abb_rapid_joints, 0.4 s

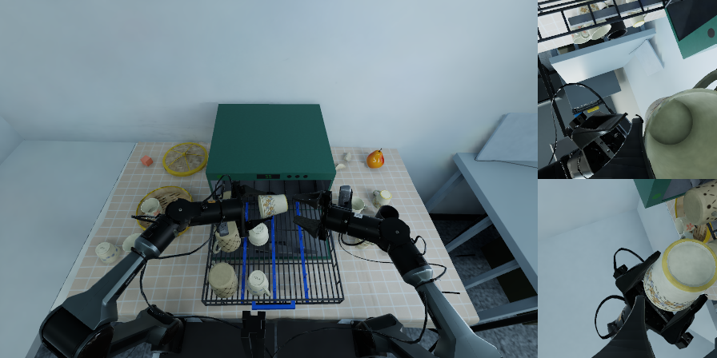R joints 15 61 -52 79 51 20, 239 -68 352, 41 89 -22, -34 -8 -94, 68. L joints -27 70 -60 -66 43 -82, 257 24 333, 35 -87 -35, 91 22 36, 64. Camera -97 12 897, 62 0 -78, 2 -100 2
T_ROB_R: MoveAbsJ [15.3,61.1,-51.9,78.6,50.7,20.1], vmax, fine, tool0;
T_ROB_R: g_MoveTo 68.0;
T_ROB_L: MoveAbsJ [-26.6,69.5,-60.5,-65.9,43.0,-82.1], vmax, fine, tool0;
T_ROB_L: g_MoveTo 63.7;

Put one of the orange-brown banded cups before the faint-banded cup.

T_ROB_R: MoveAbsJ [15.3,61.0,-51.8,78.7,50.9,20.1], vmax, fine, tool0;
T_ROB_L: MoveAbsJ [-27.5,69.3,-60.7,-67.6,41.9,-82.3], vmax, fine, tool0;
T_ROB_L: g_MoveTo 53.0;
